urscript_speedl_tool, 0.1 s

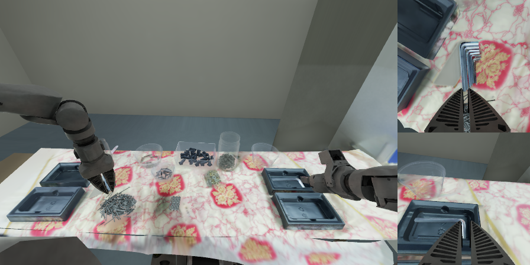R 434 508 440, 12 72 68, 99 -13 -4, 17. L -358 539 414, 1 100 0, 82 -1 57, 10. Base. Camera 557, 0 54 84, 100 0 0

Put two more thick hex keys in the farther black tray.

speedl(in_tool([0.063, 0.016, -0.098, 0.00, 0.00, 0.00]), a=5) # right
rq_move(217) # right
speedl(in_tool([0.003, 0.004, -0.007, 0.00, 0.00, 0.00]), a=5) # left
rq_move(241) # left
set_base([0.000, 0.000, 0.00])
